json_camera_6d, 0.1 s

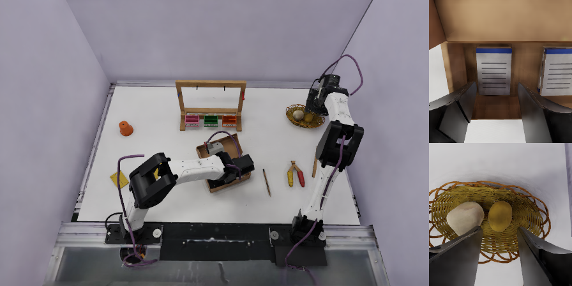R 452 -142 1111, 13 0 99, 96 23 -13, 43. L 17 146 990, -18 3 98, 93 -32 18, 56. Camera 974, 1 -50 -87
{"right": {"position": [0.452, -0.142, 1.111], "rotation": [0.229, -0.973, -0.030, 0.965, 0.231, -0.126], "gripper": 0.043}, "left": {"position": [0.017, 0.146, 0.990], "rotation": [-0.318, -0.948, -0.032, 0.931, -0.318, 0.181], "gripper": 0.056}}

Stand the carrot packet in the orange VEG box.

{"right": {"position": [0.451, -0.150, 1.086], "rotation": [0.226, -0.973, -0.048, 0.965, 0.231, -0.126], "gripper": 0.043}, "left": {"position": [0.015, 0.145, 0.994], "rotation": [-0.316, -0.948, -0.033, 0.930, -0.317, 0.186], "gripper": 0.057}}
